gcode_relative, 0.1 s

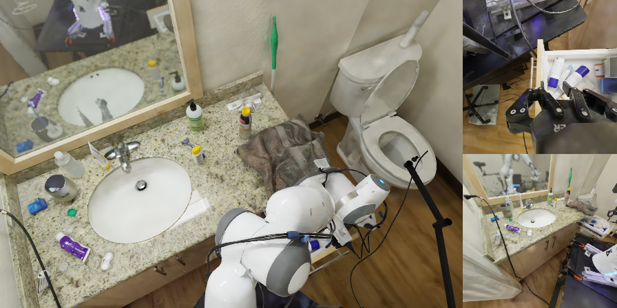R 476 -79 7, -43 6 -90, 43 89 -15, 50. Camera 99 64 1143, 37 27 -89, 59 -81 -1

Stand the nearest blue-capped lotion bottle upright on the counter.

G91 G1 X-3.3 Y4.7 Z-5.6 A-0.5 B0.7 C-2.0 S49.2
